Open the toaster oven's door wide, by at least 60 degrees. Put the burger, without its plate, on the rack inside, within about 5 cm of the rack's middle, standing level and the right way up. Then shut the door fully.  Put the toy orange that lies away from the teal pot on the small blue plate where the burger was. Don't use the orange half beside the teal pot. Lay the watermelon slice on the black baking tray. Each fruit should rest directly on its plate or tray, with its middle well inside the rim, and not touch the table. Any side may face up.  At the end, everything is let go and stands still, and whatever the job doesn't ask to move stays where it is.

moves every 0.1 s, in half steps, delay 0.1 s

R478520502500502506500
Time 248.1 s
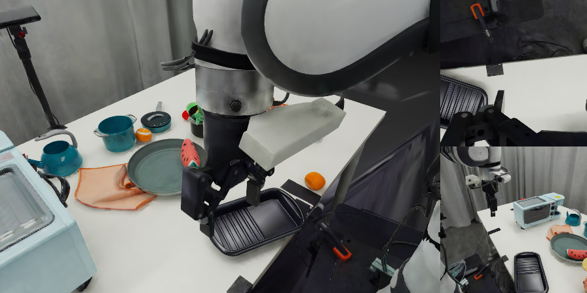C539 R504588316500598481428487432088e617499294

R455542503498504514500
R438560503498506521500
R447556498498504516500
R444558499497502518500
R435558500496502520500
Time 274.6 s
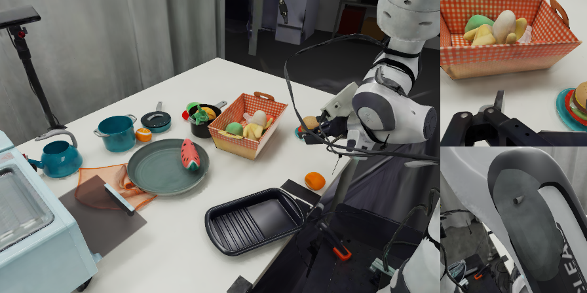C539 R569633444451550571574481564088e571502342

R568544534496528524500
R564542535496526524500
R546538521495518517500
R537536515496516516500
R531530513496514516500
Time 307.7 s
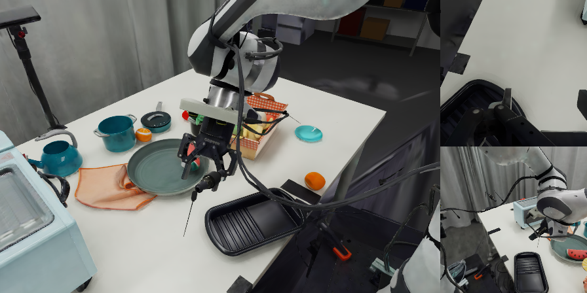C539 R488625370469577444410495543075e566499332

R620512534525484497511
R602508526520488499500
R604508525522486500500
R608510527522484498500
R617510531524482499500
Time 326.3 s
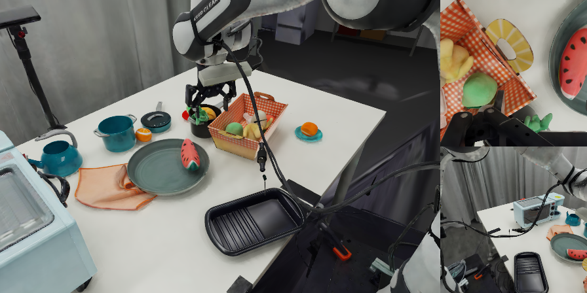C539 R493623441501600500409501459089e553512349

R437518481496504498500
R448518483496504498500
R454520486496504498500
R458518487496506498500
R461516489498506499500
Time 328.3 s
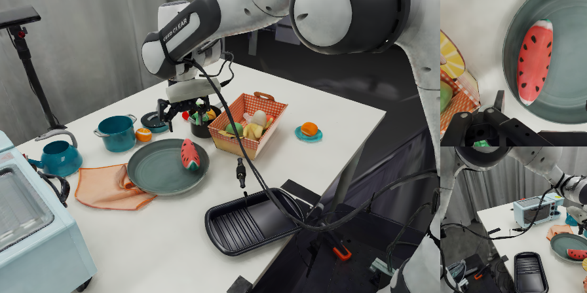C539 R475630434501600499408501462089e545519349

R505498498
R503498497
hold
hold
hold
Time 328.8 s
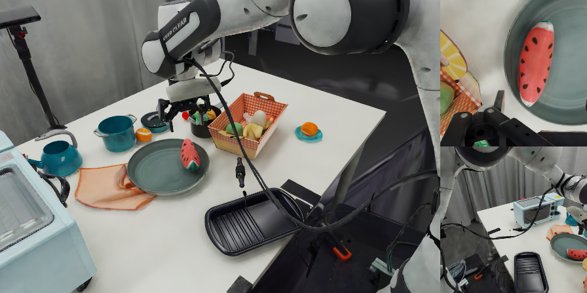C539 R475630434502600499408501462089e545519349

R505528493499508502494
R508556486499516502494
R512580481499524502495
R511592485502520501500
R506588490504514502500
R504574495506510502500
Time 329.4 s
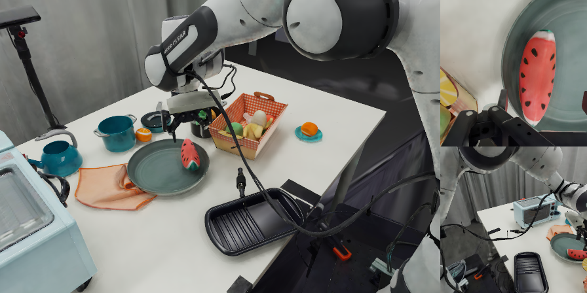C539 R477640431502600496405501470082e543521350

R501550498506508502500
R500538500506506502500
R499532502503504503500
R499530502
R499530502
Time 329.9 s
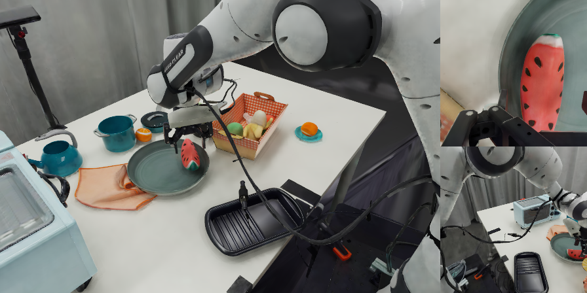C539 R477649430502600496404501473082e540524351

R499528502
R499528502
R497526503
R497524503
R495518502
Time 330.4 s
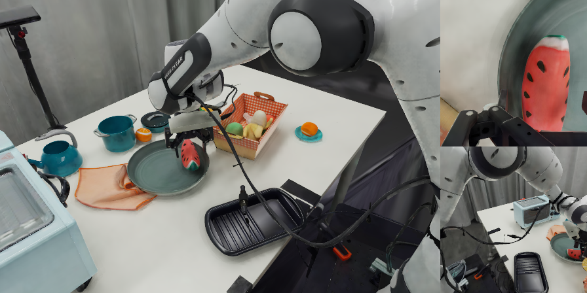C539 R478652430503600496404502474082e539526352

R495514502
R495510502505500504500
R495508502505500504500
R496506500
R496508500
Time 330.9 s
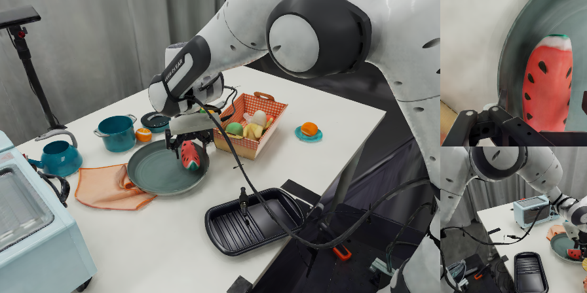C539 R477654431502600497403502474082e539527352

R497508497
R500506496
R502502496
hold
R502496501
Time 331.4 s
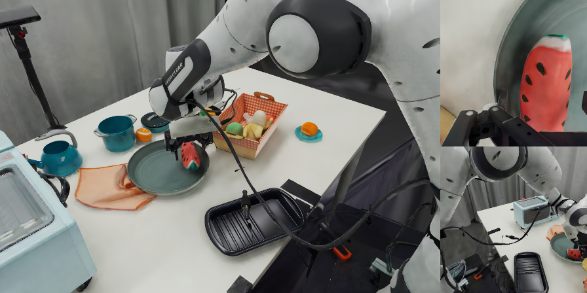C539 R477655430501600498404501474082e539527352

R502494501
R502494501
R502494501
R503494499
R503496499
R501496498
R501496498
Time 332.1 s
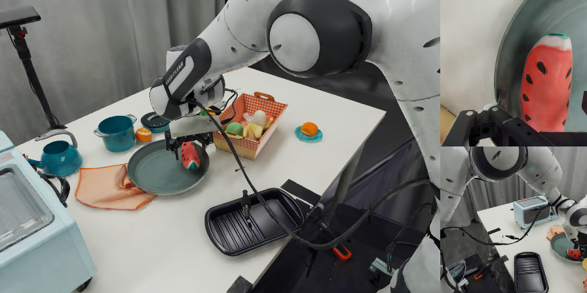C539 R477655431501600498403500474082e539527352

hold
hold
hold
R503500497
R503500497
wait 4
R500500500498500499460
R500500500498500499460
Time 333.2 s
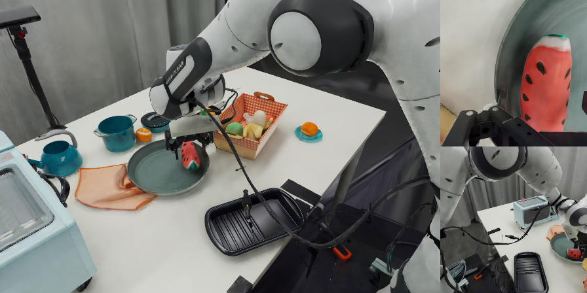C539 R477655430501600499403500474081e539526352

R500500500498500499460
R500500500500500500460
R499500502500500500460
R499500502500500500460
R499500502500500500460
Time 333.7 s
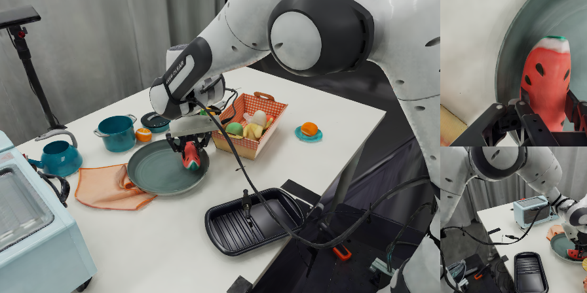C539 R477654430501600498403500474040e539526352

R499502502500500500461
R499502502500500500461
R499502502500500500461
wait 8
R499460480500508500490
R502420458500516500490
R508410432500526500490
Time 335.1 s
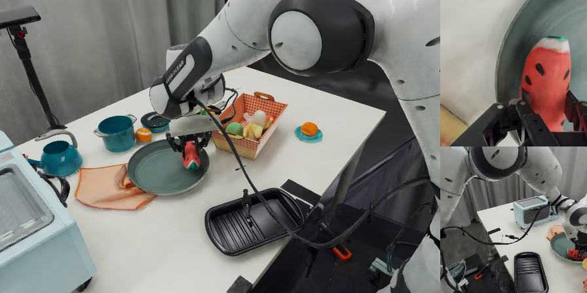C539 R477653430501600498403500476039e540525351

R517414410502532501490
R529432402501534498490
R547456396501538498490
R557470398501542498490
R556480415503536499490
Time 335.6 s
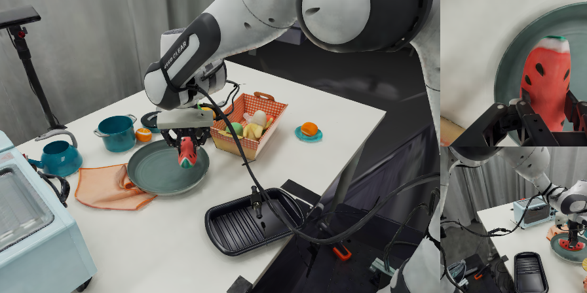C539 R477641416501600496400501496039e545515343

R562486422504538502490
R568490424504542502490
R561492434504536502490
R568492435505538504490
R572492434505540504490
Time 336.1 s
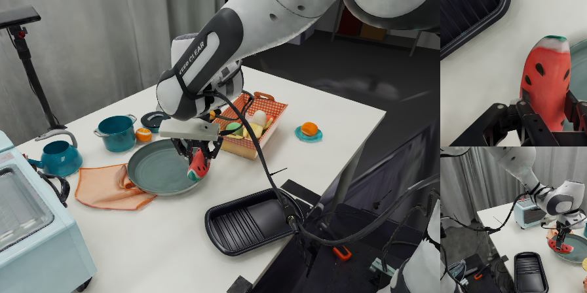C539 R486640403502600495402503520039e552507335

R566494443505534504490
R572494441505536504490
R575496438504540506490
R565496447504536506490
R569498442504538506490
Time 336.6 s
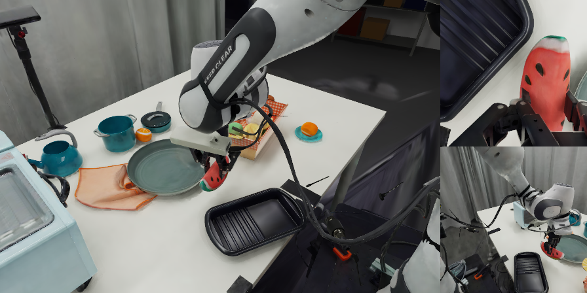C539 R498641394502600495410503543039e560501331

R571500438504542506490
R561500447504536506490
R562504439504538506490
R563508435505542504490
R551508443505534504490
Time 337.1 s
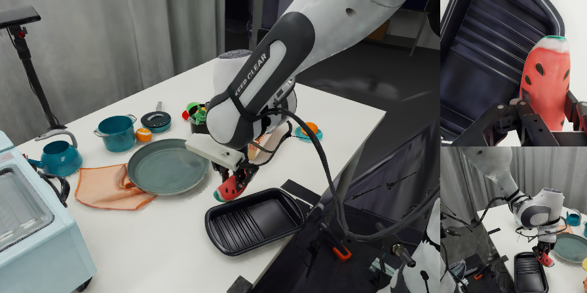C539 R509643385501600496423503563039e568497327

R546516441504532506490
R540522445504532506490
R536526450504530506490
R528522457504524506490
R519522469504518506490
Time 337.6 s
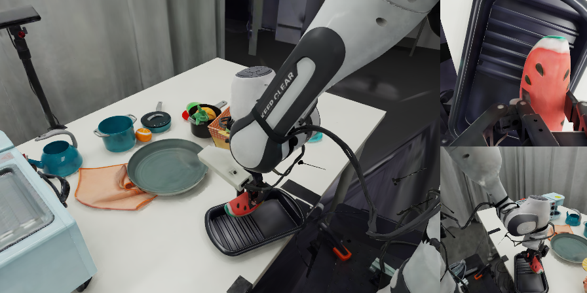C539 R517648377501600497437503578039e572496325

R510520476504512506490
R505520483502510505490
R502522486502508505490
R501524487502508505490
R500526489503506503490
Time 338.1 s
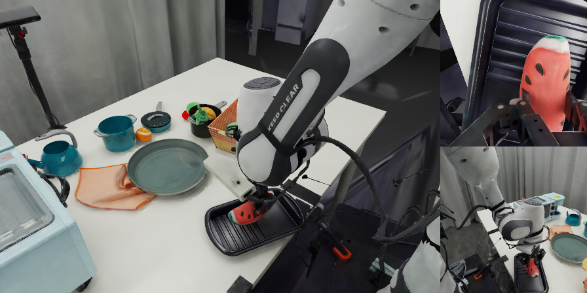C539 R520651373501600497442502582039e572496325

R502528490503506503490
R502526490503504503490
R500520494
R502514496
R501508498
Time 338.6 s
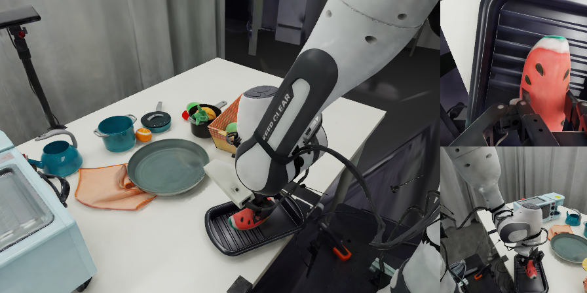C539 R520655372501600498445503583039e568497326

R501506498
R501504498
R501504498
R501504498
R503504499
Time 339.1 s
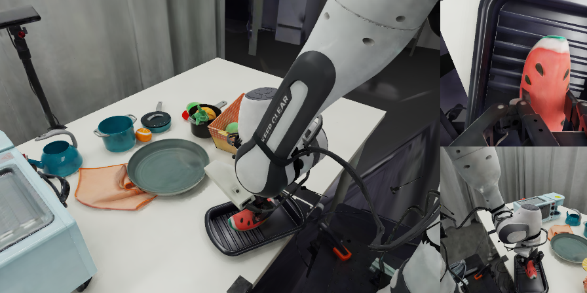C539 R519655372500600498445501583038e568497326

R503504499
R504502502
R504502502
R504502502
R504502502
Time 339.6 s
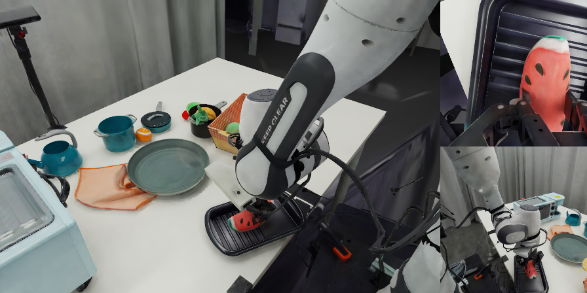C539 R519655372499600499445500583038e567497326

R504502502
R504502502500502500533
R502502501500500500533
R502502501500500500533
R500500500500500500525
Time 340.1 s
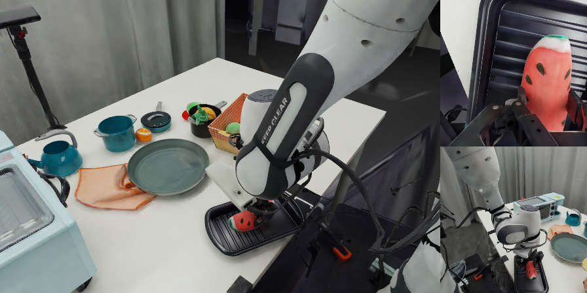C539 R520656372499600499445501583051e567497326

R495496502500500500515
R495494502499500502506
R495494502
R495494502
R493494501
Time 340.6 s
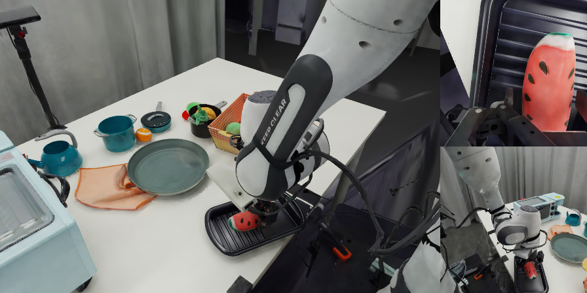C539 R521656372499600499445501583071e567498326

R495494502
R496496500
R498496499
hold
R501458498
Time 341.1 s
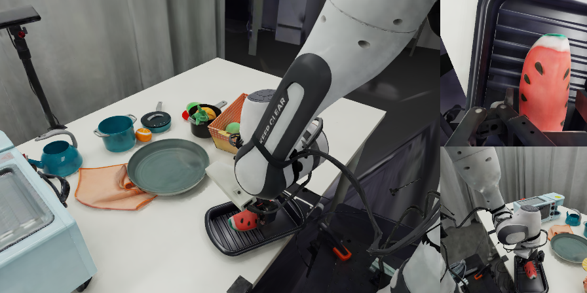C539 R520656372499600499445500583071e568497326

R501418498
R503382497
R507358494
R509350493
R513350495
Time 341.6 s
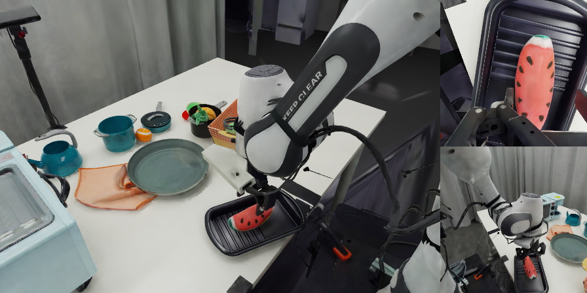C539 R518644373499600498443501582071e580494323

R513394495
R513438495503504497500
R515478495504504495500
R515502495503504493500
R517510496504502491500
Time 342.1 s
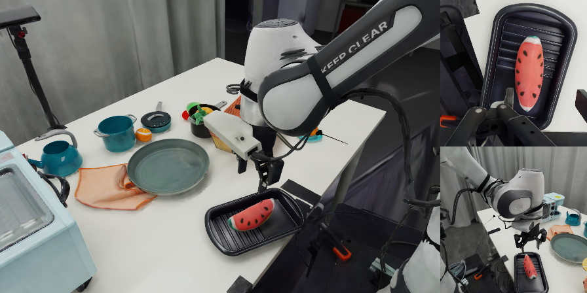C539 R518624372495600497444500583071e601493315

R516510498504502491500
R512508498502502494500
R506506500
R504504502
hold
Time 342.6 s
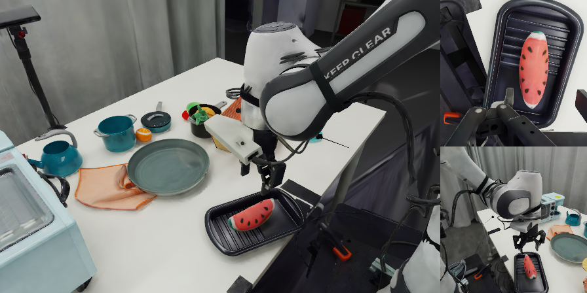C539 R520625372498600498445500583071e601493315

hold
hold
hold
hold
hold
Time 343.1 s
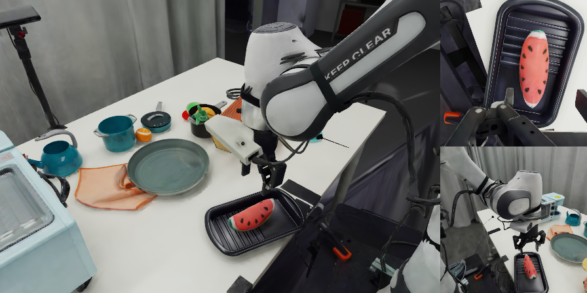C539 R520625372499600499445500583071e601493315

hold
hold
hold
hold
hold
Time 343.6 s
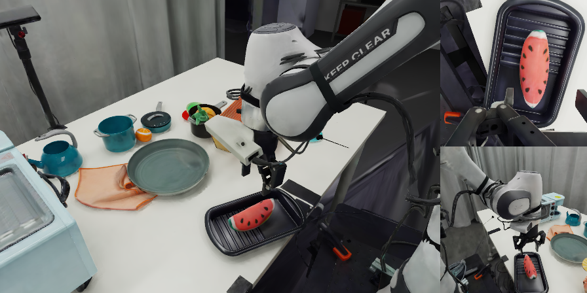C539 R520626372499600498445501583071e601493315

hold
hold
hold
hold
hold
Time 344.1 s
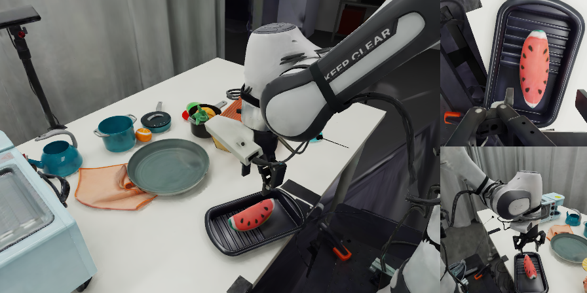C539 R520626372499600498445501583071e601493315

done
